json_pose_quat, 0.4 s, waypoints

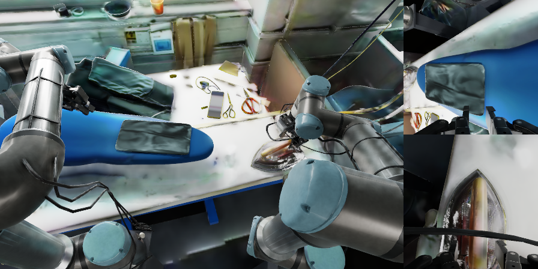R 432 -288 128, 0 0 -100, 87 49 0, 54. L 417 462 286, -1 -58 -82, 0 82 -58, 26. Camera -126 40 972, 56 2 -83, 5 -100 1
{"right": {"position": [0.432, -0.288, 0.128], "rotation": [0.001, -0.505, -0.863, 0.001], "gripper": 0.054}, "left": {"position": [0.417, 0.462, 0.286], "rotation": [0.002, -0.001, -0.953, 0.302], "gripper": 0.026}}

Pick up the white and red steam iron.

{"right": {"position": [0.432, -0.285, 0.076], "rotation": [0.001, -0.513, -0.859, 0.001], "gripper": 0.055}, "left": {"position": [0.416, 0.462, 0.286]}}
